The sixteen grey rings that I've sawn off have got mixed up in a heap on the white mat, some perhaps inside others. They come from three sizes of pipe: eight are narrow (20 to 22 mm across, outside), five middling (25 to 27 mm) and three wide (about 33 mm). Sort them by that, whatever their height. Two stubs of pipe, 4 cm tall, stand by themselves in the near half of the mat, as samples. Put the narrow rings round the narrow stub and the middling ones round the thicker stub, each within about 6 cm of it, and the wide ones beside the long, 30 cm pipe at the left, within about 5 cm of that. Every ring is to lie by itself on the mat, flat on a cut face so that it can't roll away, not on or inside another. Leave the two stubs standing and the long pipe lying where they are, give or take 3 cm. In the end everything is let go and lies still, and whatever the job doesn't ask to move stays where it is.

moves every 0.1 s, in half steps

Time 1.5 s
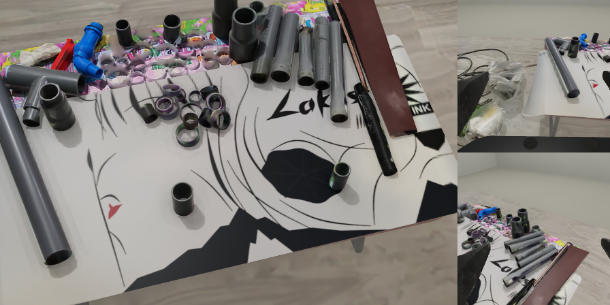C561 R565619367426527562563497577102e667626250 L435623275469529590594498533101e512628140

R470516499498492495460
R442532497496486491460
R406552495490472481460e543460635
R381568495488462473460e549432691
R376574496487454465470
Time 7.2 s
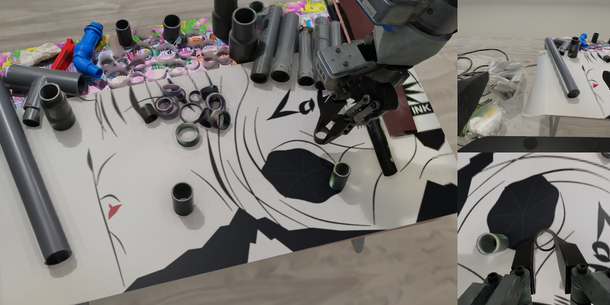C561 R531665350462591485461499592020e643580340 L435623275469529590594498533101e512628140

R599530464507500495500
R560538474
R528538483e513494493
R507526492e495494504
R505514498
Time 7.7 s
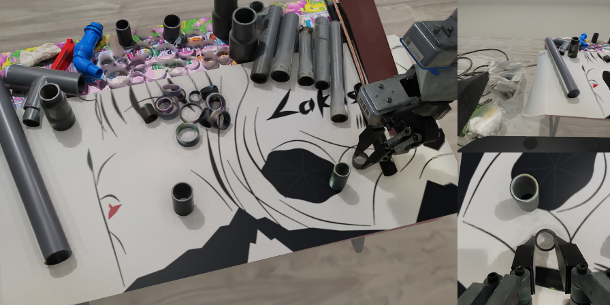C561 R541672346464592487461497592020e652578335 L435623275469529590594498533101e512628140

R501506503501500498514
R499504502498500499508
R499502502500500500505
hold
hold
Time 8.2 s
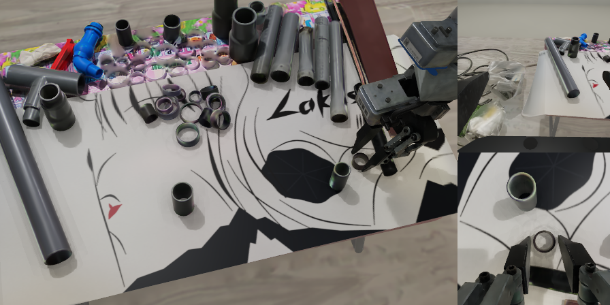C561 R541672347464592487461497592028e651578336 L435623275469529590594498533101e512628140

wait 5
R482476504498498499500
R466450508497496501500
R411450528499492506516
R373466541498488508516
R354478544497484510512
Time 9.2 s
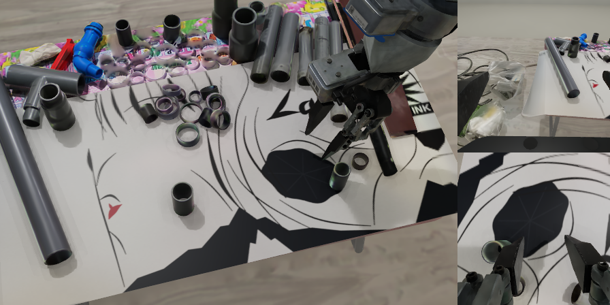C561 R522665349463591481453499588042e636579343 L435623275469529590594498533101e512628140

R359484551495484509500
R361488550495484509500
R363490551495488509500
R396492542497494505500
R427494535499498502500
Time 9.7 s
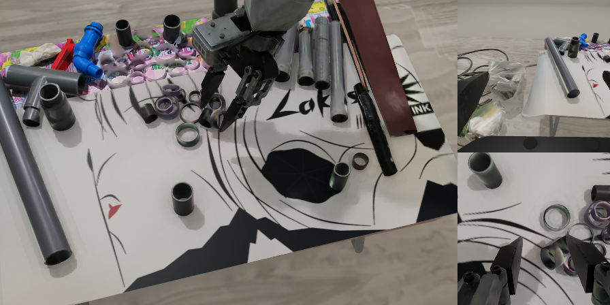C561 R491662358460587472442500581044e604581349 L435623275469529590594498533101e512628140

R465494522
R489498512
R501500507
hold
hold
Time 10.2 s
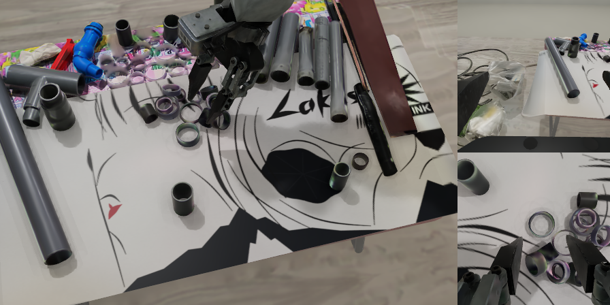C561 R488662360460587472442500581044e599582349 L435623275469529590594498533101e512628140

hold
R489522491498500503500
R480546482499500506500
R481552478
R483542481
R487524490
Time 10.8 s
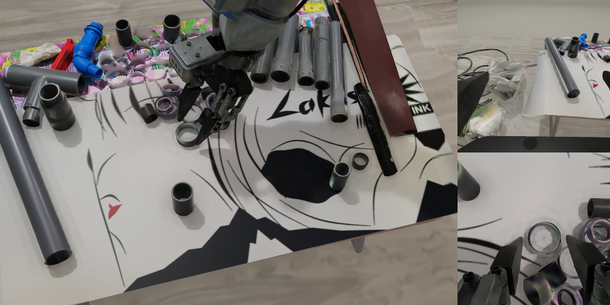C561 R484671357458586471442498581044e597586348 L435623275469529590594498533101e512628140

R493516496
R497506501500500500483
R498502499500500500483
R500502500500500500488
hold
